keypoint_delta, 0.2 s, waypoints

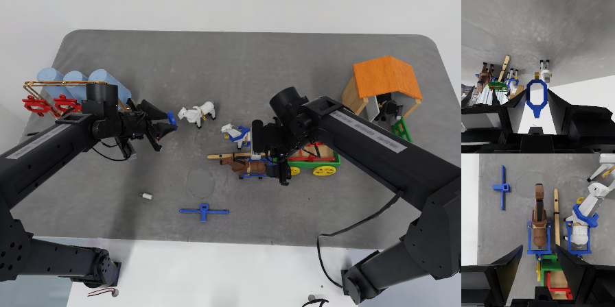R 82 626 273, -34 94 0, 1 0 100, 63. L -173 593 375, 65 64 42, -55 1 84, 38. Camera 717, -2 90 43, 100 2 0

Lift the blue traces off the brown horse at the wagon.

R500500500500500495500500504 L496512506510490498499491519
